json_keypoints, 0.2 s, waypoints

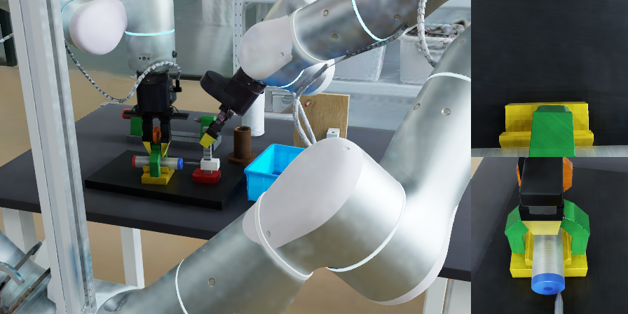R 529 -2 115, -6 57 -82, 99 11 0, 12. L 505 107 88, 1 0 -100, 11 -99 0, 20. Camera -563 -394 560, 88 27 -39, 29 -96 -1
{"right": {"points": [536.5, -70.2, 213.4, 513.1, -4.0, 114.8, 544.9, -0.4, 114.8]}, "left": {"points": [503.9, 107.0, 208.3, 506.8, 87.2, 88.4, 502.5, 126.8, 88.3]}}

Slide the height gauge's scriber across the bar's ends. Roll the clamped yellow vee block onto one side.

{"right": {"points": [539.7, -68.3, 213.4, 522.2, -1.4, 114.8, 542.1, 0.8, 114.8]}, "left": {"points": [504.0, 107.0, 208.4, 505.7, 97.0, 88.4, 503.5, 116.9, 88.3]}}
